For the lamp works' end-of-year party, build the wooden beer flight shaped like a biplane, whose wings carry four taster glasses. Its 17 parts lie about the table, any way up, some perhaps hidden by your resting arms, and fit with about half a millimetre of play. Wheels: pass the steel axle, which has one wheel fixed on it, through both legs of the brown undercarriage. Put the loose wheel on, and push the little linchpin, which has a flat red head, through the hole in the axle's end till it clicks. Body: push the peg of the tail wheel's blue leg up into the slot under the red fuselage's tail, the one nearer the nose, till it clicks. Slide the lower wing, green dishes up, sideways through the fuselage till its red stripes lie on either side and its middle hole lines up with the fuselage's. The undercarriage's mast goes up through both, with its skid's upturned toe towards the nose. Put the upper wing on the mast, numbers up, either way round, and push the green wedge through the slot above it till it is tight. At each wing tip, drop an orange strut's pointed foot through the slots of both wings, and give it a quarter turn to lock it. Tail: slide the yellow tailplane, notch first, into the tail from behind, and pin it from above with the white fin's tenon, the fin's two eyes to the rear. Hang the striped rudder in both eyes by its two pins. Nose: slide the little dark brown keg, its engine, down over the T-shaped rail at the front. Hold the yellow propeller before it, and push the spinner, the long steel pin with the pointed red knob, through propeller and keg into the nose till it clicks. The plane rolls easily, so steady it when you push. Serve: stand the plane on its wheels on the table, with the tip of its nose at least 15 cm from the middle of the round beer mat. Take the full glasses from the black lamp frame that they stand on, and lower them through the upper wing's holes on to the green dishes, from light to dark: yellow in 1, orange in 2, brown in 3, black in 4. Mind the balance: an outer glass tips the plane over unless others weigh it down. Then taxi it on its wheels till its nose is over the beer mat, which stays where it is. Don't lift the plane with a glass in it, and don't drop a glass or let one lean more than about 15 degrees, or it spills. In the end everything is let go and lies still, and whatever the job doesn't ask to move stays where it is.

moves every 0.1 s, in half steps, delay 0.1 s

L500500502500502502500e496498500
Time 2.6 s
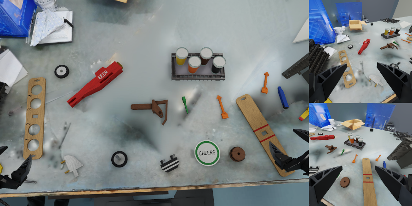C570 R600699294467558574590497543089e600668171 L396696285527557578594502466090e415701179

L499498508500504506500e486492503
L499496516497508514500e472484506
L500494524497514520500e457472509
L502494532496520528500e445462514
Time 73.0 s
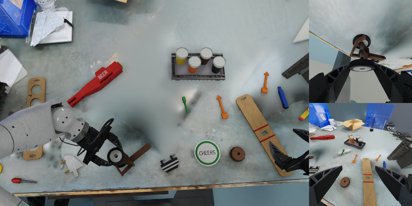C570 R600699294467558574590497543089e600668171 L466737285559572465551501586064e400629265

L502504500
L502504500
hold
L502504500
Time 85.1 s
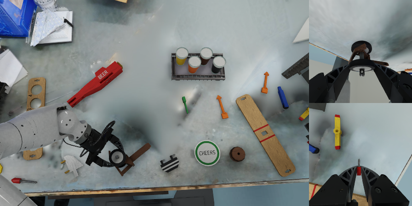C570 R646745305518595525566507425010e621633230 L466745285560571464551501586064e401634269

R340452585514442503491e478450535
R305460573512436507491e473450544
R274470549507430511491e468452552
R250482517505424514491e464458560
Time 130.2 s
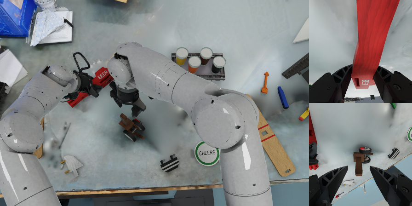C570 R474719323490597479577495436060e537628289 L440756368536587535431500572046e416648283

L500500502500500500460
L502490500
L502482500
L502476502
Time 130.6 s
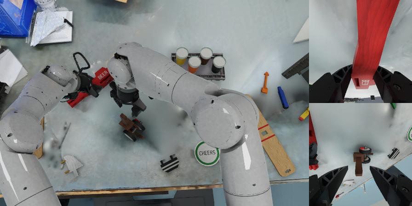C570 R474719323490597479577495436060e537628289 L440755367536587534431501572046e416647283

L498474506
L498474506
L500474504
L500482504
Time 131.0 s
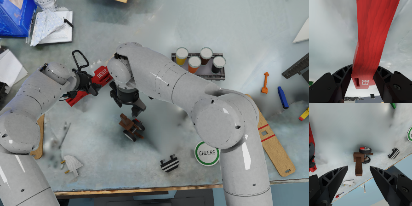C570 R474719323490597479577495436060e537628289 L440751368536587534431500572046e415645282

L500490504
L498494504
L500494504
L500496504
L500496504
L500496504
L500496504
L500496504
L500496504
L500496504
L500496504
L500496502
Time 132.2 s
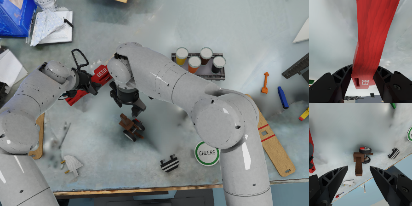C570 R474719323490597479577495436060e537628289 L440750368536587534431500572046e415644282

hold
hold
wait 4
R504498500498502502500e506500500
R512496505496510504500e516496503
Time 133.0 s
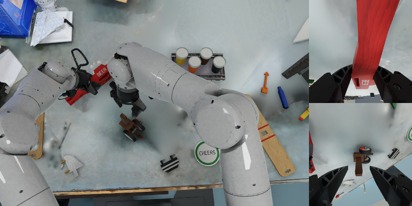C570 R474719323489597479577495436060e538628289 L440750368536587535431500572046e415644282

R527492510492520505500e530492504
R541488517489530507500e544488503
R555484522487538509500e560486502
R565480523483546513500e572484499
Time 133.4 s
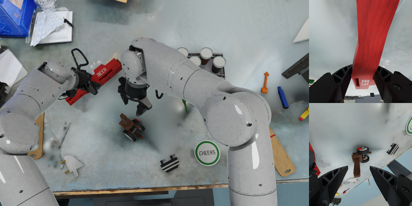C570 R481716326479594474563493422060e546626289 L440750368536587535431500572046e415644282

R572474525479552515500e582484496
R580472526475558518500e591486490
R585468524472566522500e601488483
R591468524468570524500e608492473
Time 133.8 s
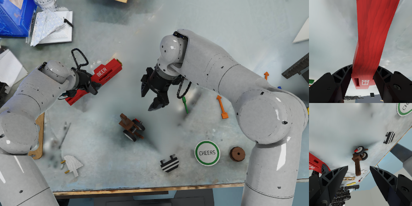C570 R496710330454584472527483405060e564624287 L440750368536587535431500572046e415644282

R591464522464572530500e611498466
R593464520462574531500e611504458
R595464517459574535500e612508448
R591464512457574541500e608516439
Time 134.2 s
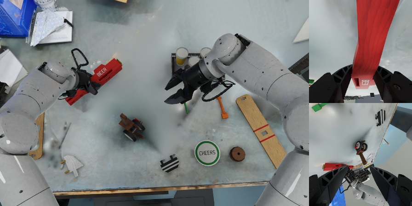C570 R513702335424563484483457411060e586624279 L440750368536587535431500572046e415644282

R592470510453572545500e605526433
R590474506453568547500e595534428
R586476502452564551500e587538426
R580478498452558553500e577544423
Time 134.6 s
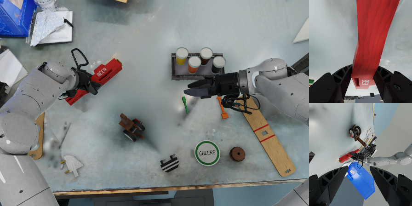C570 R531695338406531512468422446060e605630266 L440750368536587535431500572046e415644282

R575486495454552553500e567550424
R567488493456548555500e555552428
R559494490460540555500e545552433
R551498489464534552500e536552440
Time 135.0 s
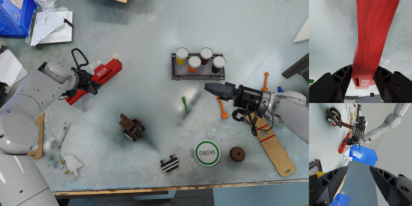C570 R546692337408501540491402483060e617640251 L440750368536587535431500572046e415644282

R543500489469528546500e528548446
R533500488475522540500e519542453
R525502490480516535500e515536463
R517502491486512525500e510526475
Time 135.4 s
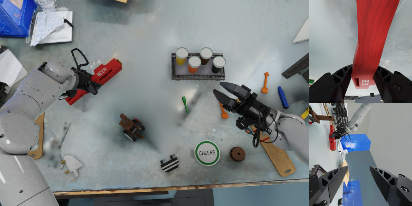C570 R554692336419485557520402502060e622648242 L440750368536587535431500572046e415644282

R508502495493506514500e505514484
R500500496498502506500e502506494
R498500500
hold
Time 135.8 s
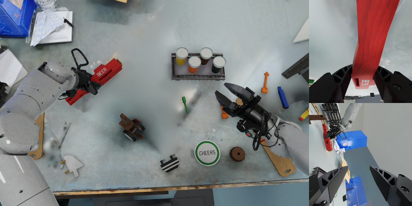C570 R555693335422482560526404504060e623650240 L440750368536587535431500572046e415644282

hold
hold
hold
R502500502e500500498
R509504509496504500500e500500498
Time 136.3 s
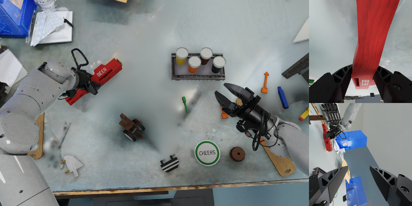C570 R555693335422482560526404504060e623650240 L440750368536587535431500572046e415644282

R521512519492508497500e500498498
R530522526490512497500e500498500
R542530533486518497500e500498504
R549538540482522497500e500496504
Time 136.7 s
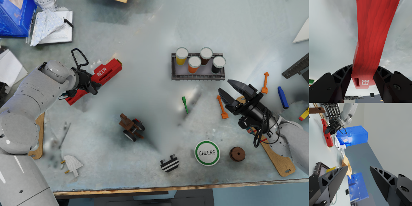C570 R561697341428487568526404509060e623650240 L440750368536587535431500572046e415644282

R559544542480524497500e498498506
R569552543478526496500e497498508
R579556544474528496500e497498508
R587562540472530498500e497496508
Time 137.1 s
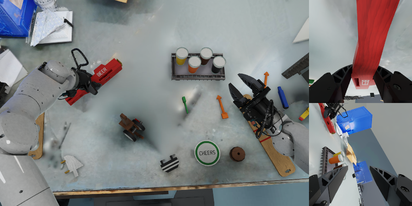C570 R576707350443501582527406520060e622649241 L440750368536587535431500572046e415644282

R596566535470532500500e497496510
R600570529468532502500e497496510
R603570521468534504500e497496510
R605572511466534506500e497496510
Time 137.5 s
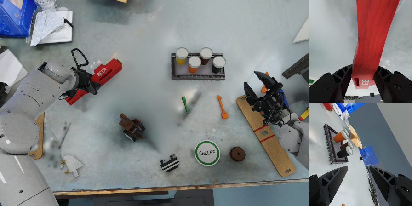C570 R597721356465521591536413533060e622649243 L440750368536587535431500572046e415644282

R602570503465534508500e497496510
R601568495465534510500e497496510
R591568484465534514500e497496510
R586562480467534518500e497496510
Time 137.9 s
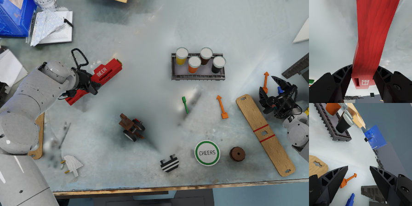C570 R618735356486542590553427543060e621648245 L440750368536587535431500572046e415644282

R576558473469532520500e497498512
R568550471472530522500e495498512
R558546470474528524500e495498512
R550542469474528524500e495500512
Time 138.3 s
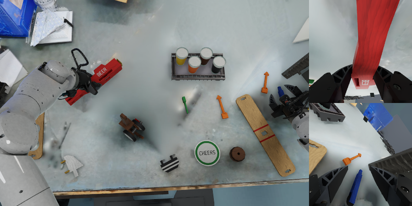C570 R632747350497559580575448542060e620647247 L440750368536587535431500572046e415644282

R538530475478526525500e497498510
R525520482484524527500e495498510
R519516483488524529500e495500510
R515512487490520527500e497500510
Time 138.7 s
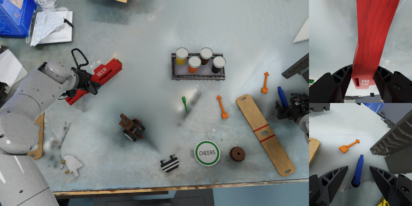C570 R638752345498569573590470531060e620647250 L440750368536587535431500572046e415644282

R511506491490518525500e497500510
R506502494494516524500e497500508
R502496502496514522500e497500508
R502498500497512520500e498502506
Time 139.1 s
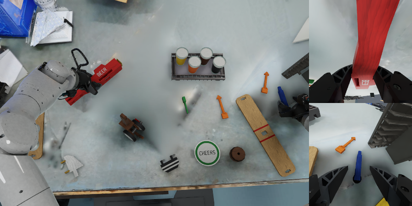C570 R639753344494572569597489520060e619647251 L440750368536587535431500572046e415644282

R500492504501508516500e498500506
R500494504501506514500e498500504
R500498502499506510500e498500504
R500498500e500500502
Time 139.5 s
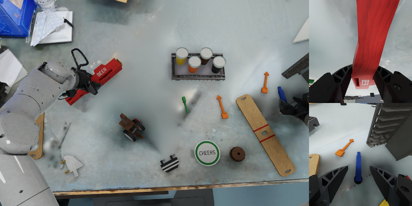C570 R639751345491571570599499514060e619647252 L440750368536587535431500572046e415644282

Re500498500
hold
hold
hold
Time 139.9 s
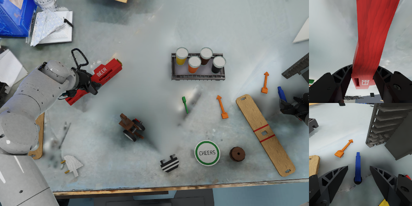C570 R639751345491571570599500514060e619647253 L440750368536587535431500572046e415644282

hold
R498504506500500500478
R497510510500500500478
R499510514500498500488
R499510516
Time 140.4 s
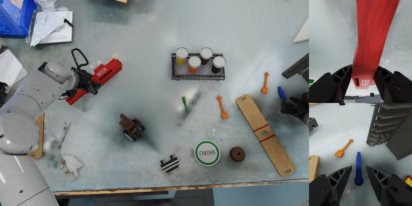C570 R639753346490571570599500514039e618648255 L440750368536587535431500572046e415644282

R499512518
R497514518
R499510514
R499510514
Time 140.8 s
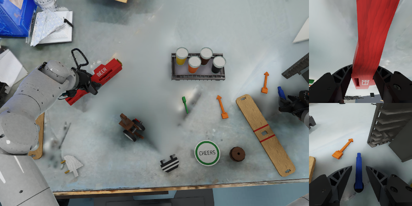C570 R638755349490571570599500514039e616651258 L440750368536587535431500572046e415644282

R499510514
R499512514
R499506508
R500502504
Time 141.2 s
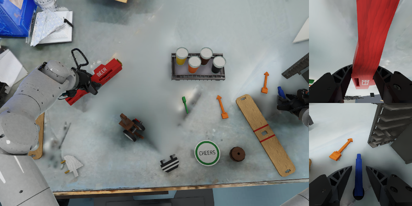C570 R638757351490571570599500514039e615653261 L440750368536587535431500572046e415644282

R500502506
R500504506
R500502506
R502500504
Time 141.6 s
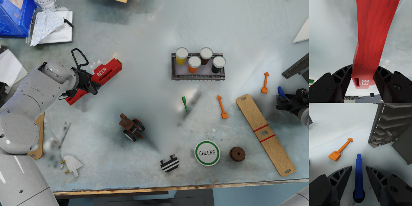C570 R638758351490571570599500514039e614653262 L440750368536587535431500572046e415644282

hold
R500500502502500500461
R500500502502500500461
R500500502500500500477
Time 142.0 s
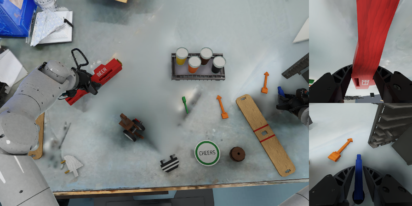C570 R638758352490571570599500515016e614654262 L440750368536587535431500572046e415644282

R500500500500500500485
R500500500500500500485
R502500500500502500485
R502492500
R500482500
R502478500
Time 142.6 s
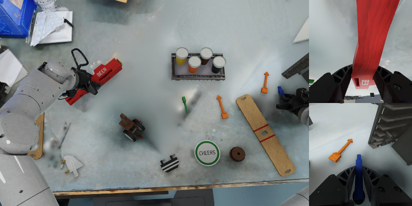C570 R638756352490571570599500514016e614653261 L440750368536587535431500572046e415644282

R502480500
R502480498
R502480498
R504488500
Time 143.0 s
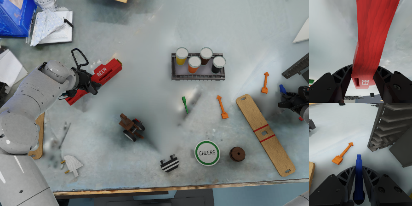C570 R638752352490571570599500514016e615650259 L440750368536587535431500572046e415644282

R504496500
hold
hold
L502498494496498498490e498498500
L511490479489492489490e494490496
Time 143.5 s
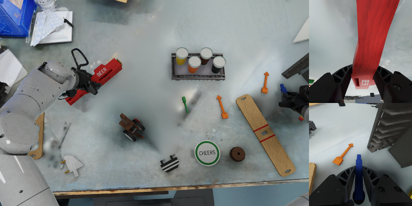C570 R638752352490571570599500514016e616649259 L440750368536587534431501572046e415643282

L525476458480484477490e487478489
L536460440472480468490e481466481
L547442429465476459490e478460476
L561422428461474449490e476458472
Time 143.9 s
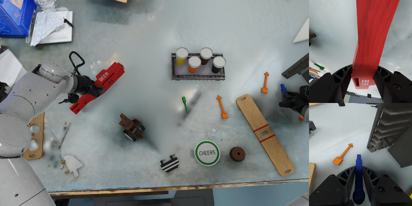C570 R638752352490571570599500514016e616649259 L448743356552582522425532558046e412638279

L569406431462474445490e474458468
L568394439464474445490e474458466
L564388450468476446490e476462466
L553394464473482450490e480470471
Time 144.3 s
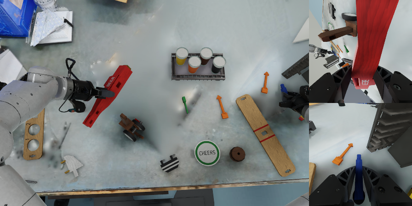C570 R638752352490571570599500514016e616649259 L462722343578561515438572530046e407631273

L538414475481486461490e486480477
L521446485488492477490e491486485
L509476493495498492490e497494492
L502492500
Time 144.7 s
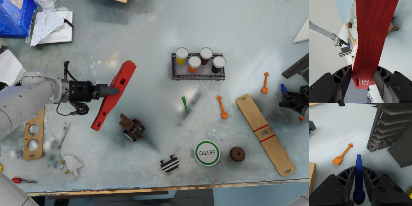C570 R638752352490571570599500514016e616649259 L468711339587547515451585519046e405627269

hold
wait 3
L513492489493498491490e498500498
L539476463476492474490e498498496
L561458436457488457490e498494496
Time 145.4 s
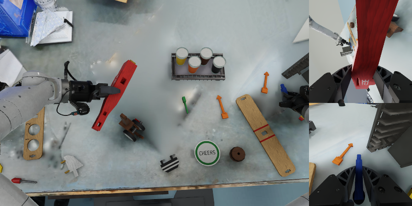C570 R638752352490571570599500514016e616649259 L471708336590540514458590511046e405627269

L563446430447486448490e498494496
L550446447451486453490e498496496
L528464468466490468490e500496498
L509486487485494487490e500498498
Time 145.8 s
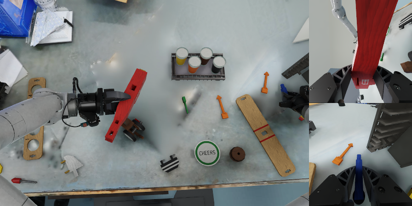C570 R638752352490571570599500514016e616649259 L482697326598514514490597477046e405626268

L500500496
hold
hold
hold
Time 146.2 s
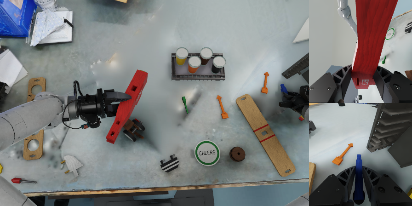C570 R638752352490571570599500514016e616649258 L482697325598513515491596475046e404626268

R496500500502498500490e500500498
R486496501504492498490e502500494
R470490500504486498490e505496490
R454482505508480499490e507494484
R439474506512472499490e509494481
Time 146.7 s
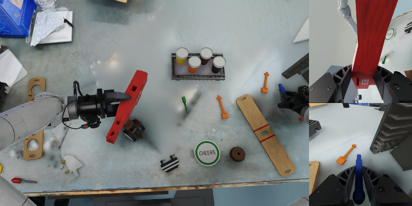C570 R633750352485569571597497523016e617649257 L482697325598513515491596475046e404626268

R425468505514466499490e512496477
R411460506518462497490e512494473
R398452503522458498490e512496469
R388446498524454498490e512498467
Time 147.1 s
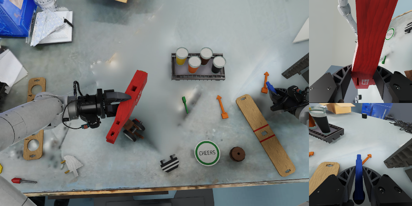C570 R617743352467561572587489548016e619648251 L482697325598513515491596475046e404626268

R380438494526450496490e512502467
R375432487530448496490e512504467
R373428481532448496490e510506467
R374428471532446494490e510510469
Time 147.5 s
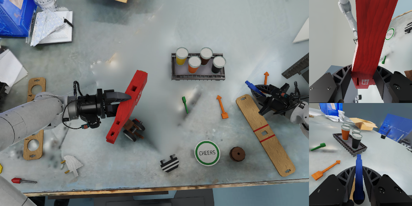C570 R592731349443549566562473573016e621648245 L482697325598513515491596475046e404626268

R378428465534446494490e508512470
R386430462534450494490e508514472
R397436457535452492490e506514474
R409440456533456492490e506514476
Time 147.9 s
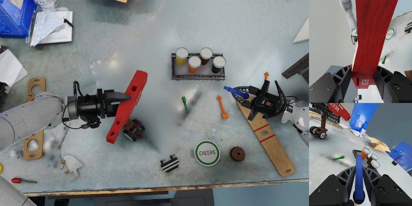C570 R569718340424539551529450582016e623651239 L482697325598513515491596475046e404626268

R423450457531460492490e505514480
R435460459527466492490e503514484
R450468466521474493490e503512486
R464476473516480495490e501508492
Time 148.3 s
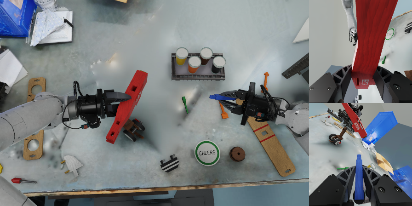C570 R556709333415536538506434575016e624653236 L482697325598513515491596475046e404626268

R479488483508488497490e500504496
R488494493e500502498
R494498498
hold
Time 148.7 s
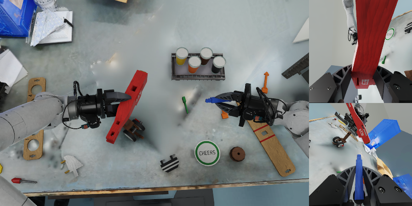C570 R554708331414536535501431572016e624654235 L482697325598513515491596475046e404626268

hold
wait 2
R496496500502498498490e500498502
R493492508509496493490e499488508
R487482517515492483490e497476518
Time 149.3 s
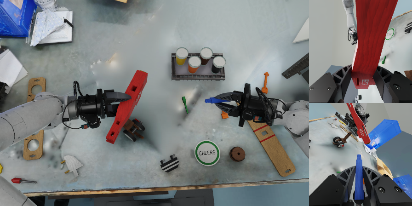C570 R553708331414537535498429571016e624652236 L482697325598513515491596475046e404626268

R478472523522486475490e494464526
R468460528530482468490e490452533
R456452533537478462490e483444539
R440440534543472461490e479438545
